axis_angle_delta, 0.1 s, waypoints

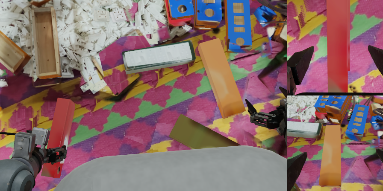R 295 -333 234, 79 21 -58, 26 -97 0, 101. L 214 283 125, 34 -9 -93, -23 -97 0, 81. Camera 96 16 1201, 22 -2 -97, -9 -100 0

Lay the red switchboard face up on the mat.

left position: 0.1 -0.1 -1.3; rotation: 0.52 0.85 -0.05 0.8; gripper: 7.9
